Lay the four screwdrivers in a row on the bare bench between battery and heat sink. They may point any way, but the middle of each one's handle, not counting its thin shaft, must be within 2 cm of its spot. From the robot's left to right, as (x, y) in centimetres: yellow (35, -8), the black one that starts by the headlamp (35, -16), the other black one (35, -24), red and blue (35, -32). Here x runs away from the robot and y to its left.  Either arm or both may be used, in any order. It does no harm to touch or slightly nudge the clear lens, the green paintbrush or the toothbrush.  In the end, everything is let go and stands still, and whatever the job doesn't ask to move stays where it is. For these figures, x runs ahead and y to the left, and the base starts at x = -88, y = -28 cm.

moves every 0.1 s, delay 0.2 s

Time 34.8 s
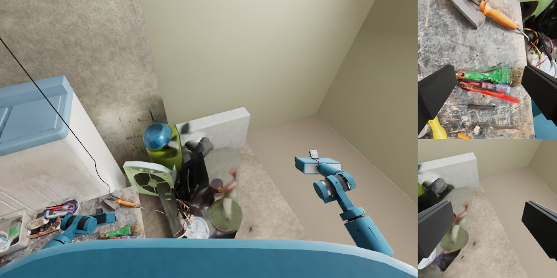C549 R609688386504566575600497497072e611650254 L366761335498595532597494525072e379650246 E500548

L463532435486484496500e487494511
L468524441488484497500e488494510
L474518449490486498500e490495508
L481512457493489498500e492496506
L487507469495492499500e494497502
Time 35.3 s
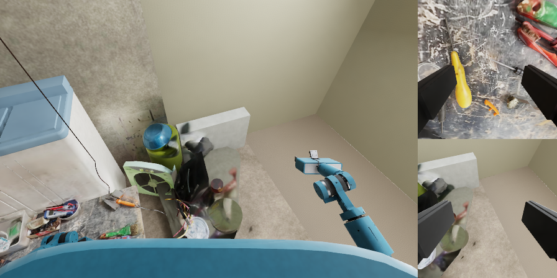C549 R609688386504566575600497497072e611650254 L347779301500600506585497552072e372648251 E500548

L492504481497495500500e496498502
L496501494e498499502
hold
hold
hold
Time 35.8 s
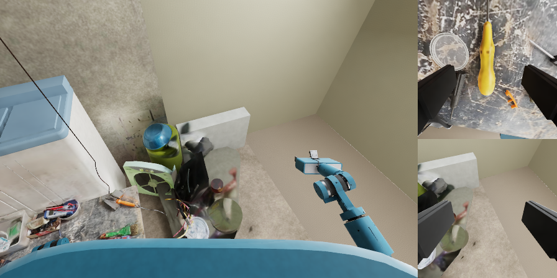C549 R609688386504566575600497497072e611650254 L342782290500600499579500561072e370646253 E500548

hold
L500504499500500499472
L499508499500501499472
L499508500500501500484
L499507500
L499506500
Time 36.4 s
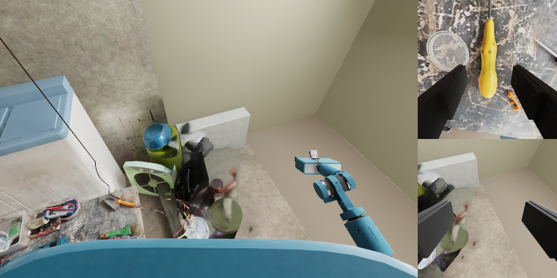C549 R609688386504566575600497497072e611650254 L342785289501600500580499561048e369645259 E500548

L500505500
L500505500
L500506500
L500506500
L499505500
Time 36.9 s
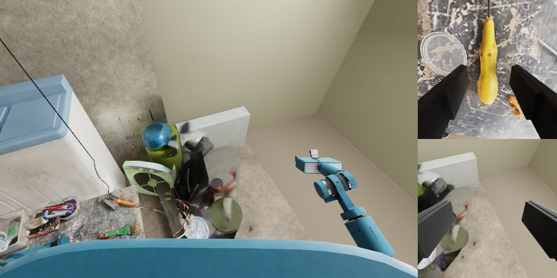C549 R608687385504566575600498497072e611650254 L342785289501600500580499561046e369643264 E500548

L499504500
L500505500
L500504499
L500504500
L500503500
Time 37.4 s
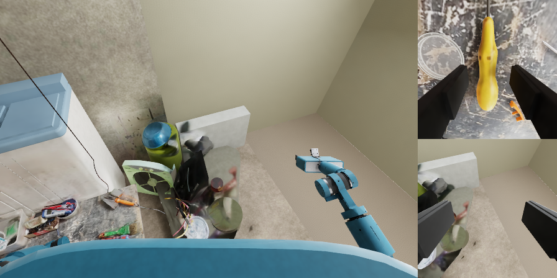C549 R608685385504566575600498497072e611650255 L342785290501600500580499560045e368643265 E500548

L500503500
L500503500
L500503500
L499503499
L499503500
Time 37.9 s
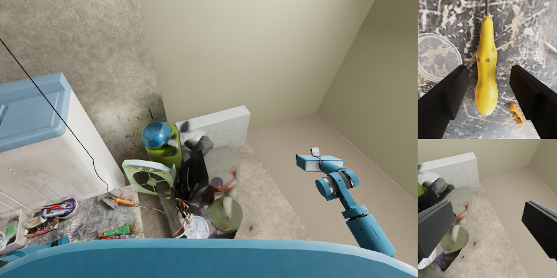C549 R608683385504566575600498497072e611650255 L342785290501600500580499560045e368643265 E500548

L500503500
L500503500
L500503500
L500503499
L500503500
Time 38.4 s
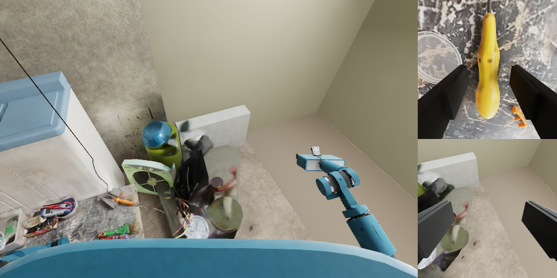C549 R608682385504566575600498497072e612650255 L341785289501600500580499560045e367643265 E500548

hold
hold
hold
hold
L500500500500500500460
L500500500500500500460
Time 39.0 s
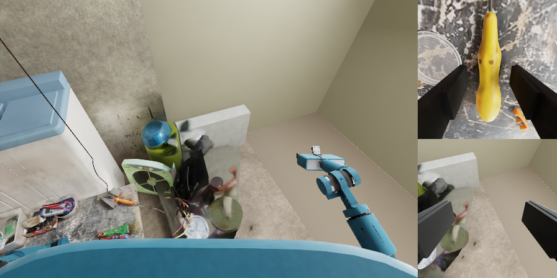C549 R608681385504566575600498497072e612650255 L341785289501600500580499560045e367643265 E500548

L500500500500500500467
L500500500500500500476
L500500500500500500476
L500500500500500500476
L500495500
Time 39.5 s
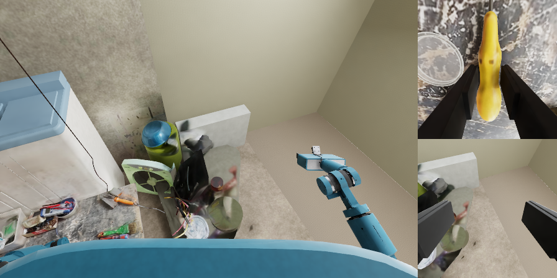C549 R608681385504566575600498497072e612650255 L341785289501600499580500560024e366643264 E500548

L500489500
L494487496
L492488498e486499478
L491488499e486497484
L493493499
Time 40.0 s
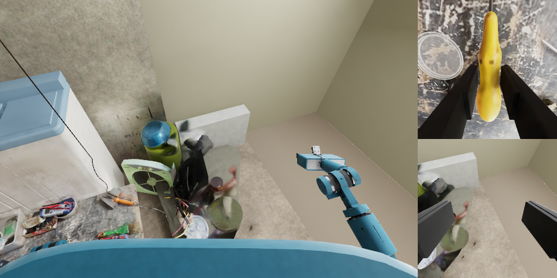C549 R608681385504566575600498497072e612650255 L341781289502600499580499560024e365645251 E500548

L496498500
L498500500
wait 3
L494497501
L489494502
L486493502
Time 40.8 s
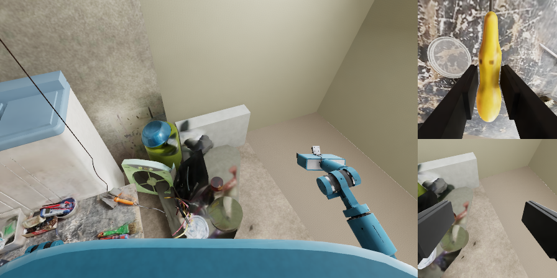C549 R608681385504566575600498497072e612650256 L339779289501600499580499560024e361644247 E500548

L491495501
L490498501
L487500501
L485500502500499501490
L485500502500498500490
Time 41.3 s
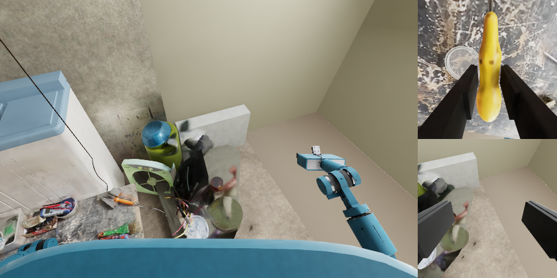C549 R608681385504566575600498497072e612650256 L334776290501600499580499560024e358643248 E500548

L486500502
L485499503500498501490
L488499503
L488500502
L486500503500499500490e498494529
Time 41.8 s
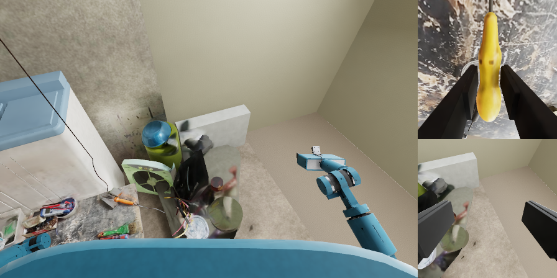C549 R608681385504566575600498497072e612650256 L326776290501600499578500562024e357640257 E500548

L486499505e493500513
L486500503500498500490
L485500501
L487501501
L487501501
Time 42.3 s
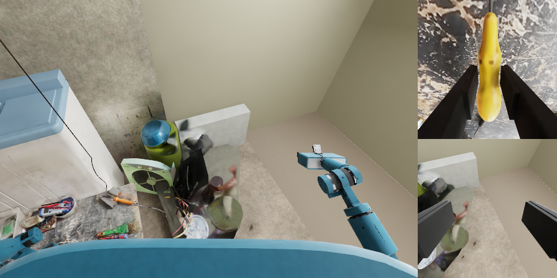C549 R608679385504566575600498497072e612650256 L319773291501600499577500564024e354636265 E500548

R500498500 L486501501500499500490
R500497500 L485500502
R500497500 L485500502500498500490
R500497500 L485501502
R501497500 L487501502
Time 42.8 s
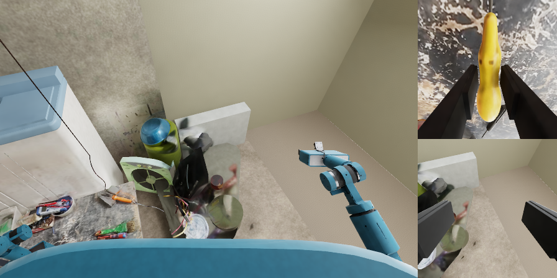C549 R608674385504566575600498497072e613649258 L312768292501600499576500565024e350633265 E500548

R500497500 L487501501500499500490
R500496500 L486500501
R500496500 L485501501500499501490
R500496500 L485500502500498501490
R500496499 L486500502
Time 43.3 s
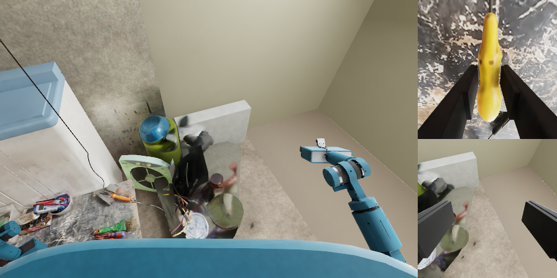C549 R608669386504566575600498497072e613649260 L305763292501600499575500566024e346630265 E500548

R500496500 L487501502
R500496500 L489503501
R500496500 L490505501
R500496500 L491506501
R500496500 L492505501
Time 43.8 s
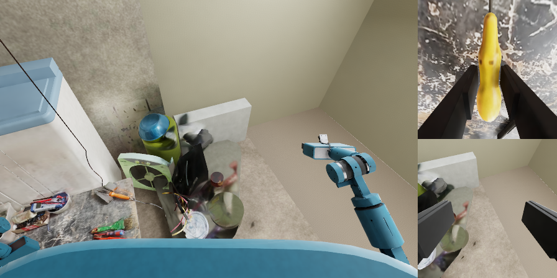C549 R608663386504566575600498497072e614648262 L299758293500600498574501568024e343627266 E500548

R500496499 L494504501
R500495500 L495504501
R500495500 L497506500
R500496500 L497506500
R500497500 L497505500
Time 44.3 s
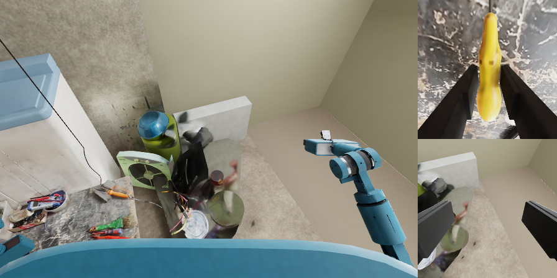C549 R608658386504566575600498497072e614647265 L295755293500600498574501568024e341625266 E500548

R500496500 L497505500
R500496499 L498505501
R500498500 L498505501
L498504500
R500497500 L498503500
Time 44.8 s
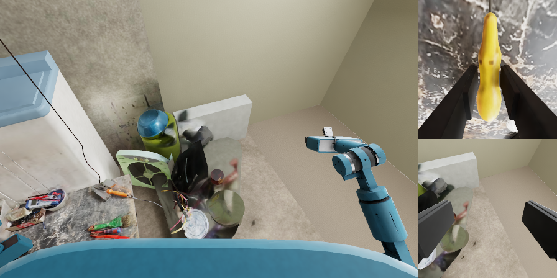C549 R608654386504566575600498497072e614646267 L294753294500600499573500568024e340624268 E500548

R500497500 L499503501
R500498499 L500502500
L500503500
L499503500
L499503500
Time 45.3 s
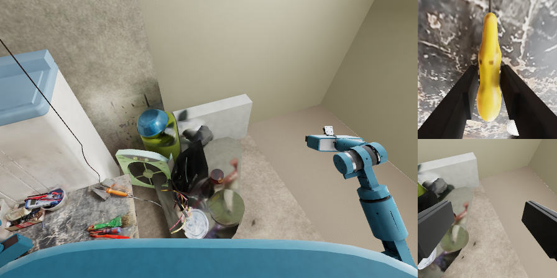C549 R608652385504566575600498497072e614646268 L294753294500600499573500568024e340624268 E500548

L500503500
L500503500
L500503500
L500503499
L500503499
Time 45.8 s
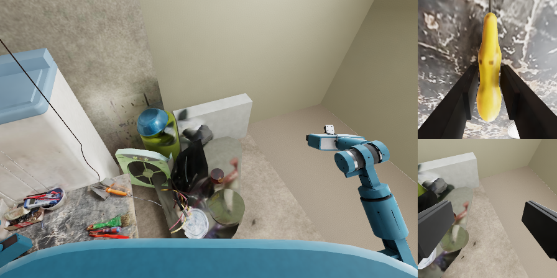C549 R608651385504566575600498497072e614645269 L294753294500600499574500568024e340623269 E500548

L500503500
L500502500
hold
hold
hold
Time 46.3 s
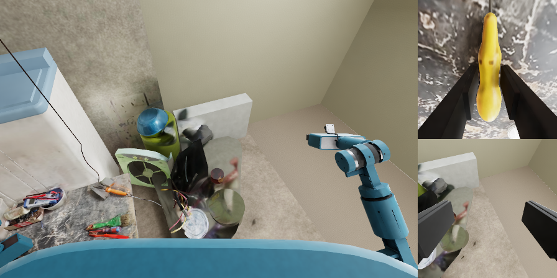C549 R608650385504566575600498497072e614645269 L294753295500600499574500568024e340623269 E500548

hold
L500500500500500500514
L500500500500500500514
L500501500500500500510
hold
hold
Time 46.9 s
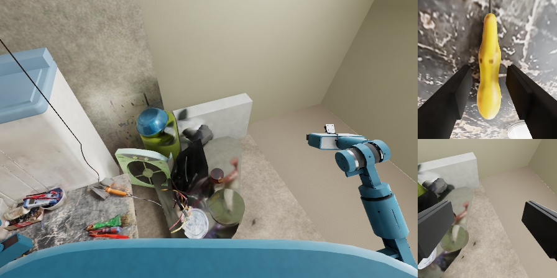C549 R608650385504566575600498497072e614645269 L294753294500600499574500568037e340623269 E500548

hold
L500494500
L500488500
L500485500
L500485500
L500485500
R500503500 L500484500
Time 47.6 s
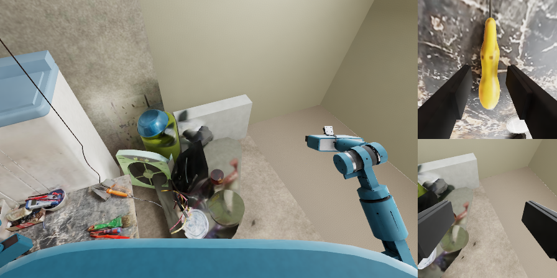C549 R608653386503566575600498497072e614646267 L294753294500600499574500568037e340623269 E500548

R500504500 L500484500
R500505500 L500485500
R500505500 L500486500
R500505500 L500485500
R500506500 L500485500
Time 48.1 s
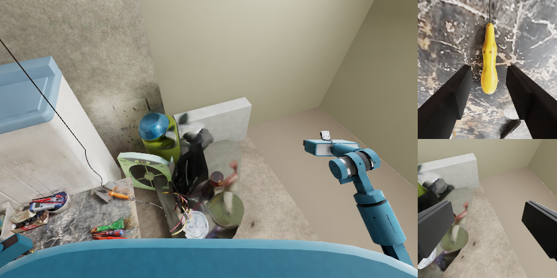C549 R608660386504566575600497498072e614647264 L294753294500600499574500568037e340623269 E500548

R500506500 L500485500
R500505500 L500485500
R500505499 L501484501
R500506499 L501485500
R500506500 L500491500
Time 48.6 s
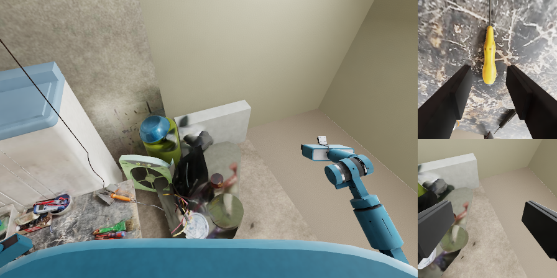C549 R608667386504566575600497498072e614649261 L294753294500600499574501567037e340624269 E500548

R500505500 L500497500
R500506500
R499506500
R500504500
hold
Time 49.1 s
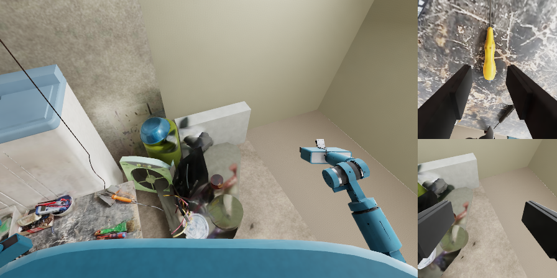C549 R608671386504566575600497498072e613649259 L294753294500600499574501567037e340623269 E500548

hold
hold
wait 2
L503501501e501501500
L513506505500499499500e505504500
L527511510501497497500e510509500
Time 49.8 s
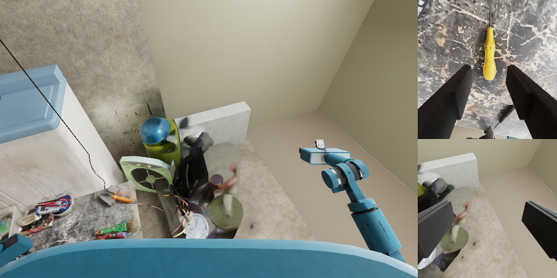C549 R608672386504566575600497498072e613649259 L294753294500600499574501568037e340624269 E500548

L539515514501496495500e515513499
L549518519501495495500e521516500
L557520523501494495500e526520498
L562520523501493494500e531521499
L564517524501491494500e535522498
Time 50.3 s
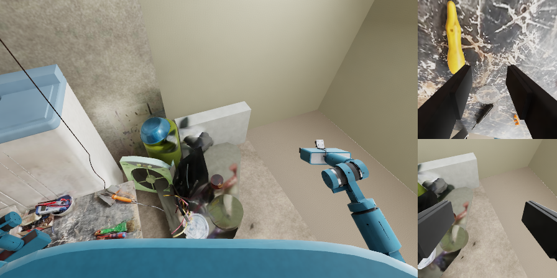C549 R608672386504566575600497498072e613649259 L312760301506600500568496573037e348630267 E500548

L564514525502489496500e539524493
L562512524502487497500e543524491
L558510519500486498500e544520495
L552506516500484499500e545517496
L546504512500483500500e547516494
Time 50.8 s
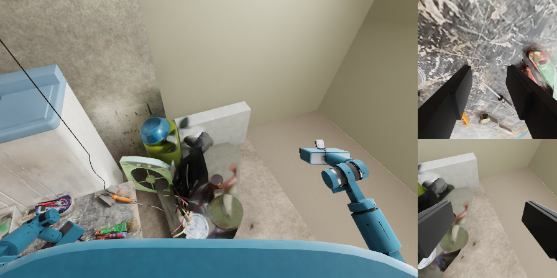C549 R608672386504566575600497498072e613649259 L344769313512599503552491585037e367642265 E500548

L540502505499482501500e547512494
L534500500498481502500e546510493
L528499494497481502500e543507493
L523498490497482503500e540504494
L518498487497483503500e538503494
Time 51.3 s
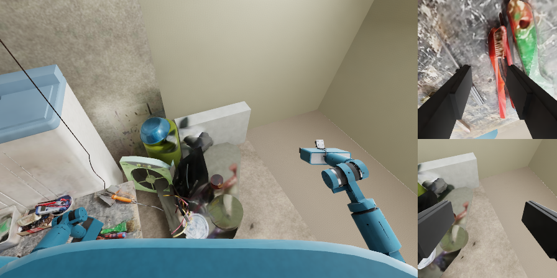C549 R608672386504566575600497498072e613649259 L364769317508600505520494598037e391648262 E500548

L514497485497485503500e532501495
L510497486497487503500e526500495
L508498488498491502500e519500496
L505499493499495501500e511499498
L502500497e504499499
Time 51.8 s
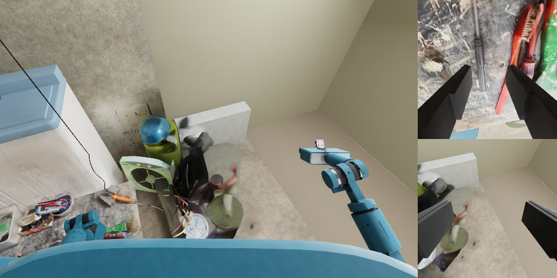C549 R608672386504566575600497498072e613649259 L371768310501600500493500600037e407650259 E500548

hold
hold
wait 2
L501503500500500500492
L501507501500500500492
L500508500
